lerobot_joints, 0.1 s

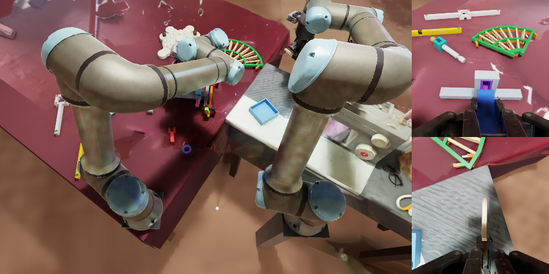R joints 77 -68 87 -109 -90 129, 640 -312 168, -1 0 -100, 62 -78 0, 6. L joints 51 -72 102 -93 -55 47, 535 238 138, 7 69 -72, 100 -8 3, 26. Camera -198 44 975, 47 3 -88, 3 -100 -1
{"right_j1.pos": 77.1, "right_j2.pos": -68.1, "right_j3.pos": 86.8, "right_j4.pos": -108.5, "right_j5.pos": -90.1, "right_j6.pos": 129.2, "right_grip.pos": 7, "left_j1.pos": 51.3, "left_j2.pos": -71.9, "left_j3.pos": 102.2, "left_j4.pos": -93.1, "left_j5.pos": -55.1, "left_j6.pos": 46.6, "left_grip.pos": 29}

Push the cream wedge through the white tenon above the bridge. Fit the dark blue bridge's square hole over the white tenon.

{"right_j1.pos": 77.1, "right_j2.pos": -68.1, "right_j3.pos": 86.8, "right_j4.pos": -108.5, "right_j5.pos": -90.1, "right_j6.pos": 129.2, "right_grip.pos": 0, "left_j1.pos": 51.3, "left_j2.pos": -71.5, "left_j3.pos": 102.5, "left_j4.pos": -93.6, "left_j5.pos": -55.1, "left_j6.pos": 46.6, "left_grip.pos": 0}
